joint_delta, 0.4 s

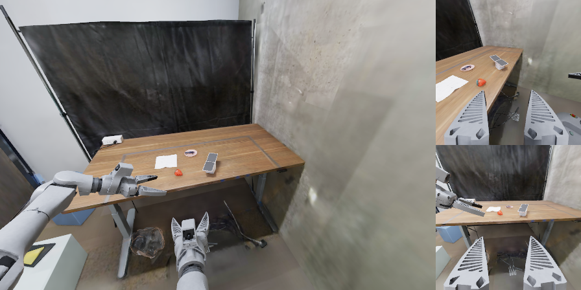R joints -70 -1 -52 -110 -1 -24 -41, 455 135 101, 91 18 -37, 20 -98 0, 119. L joints 31 45 7 -60 -17 3 -70, 623 308 118, 50 -70 -50, -81 -58 0, 119. Base. Camera 51 26 679, 86 0 -51, -1 -100 0

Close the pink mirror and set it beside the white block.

L500500500500500500500499 B514515485
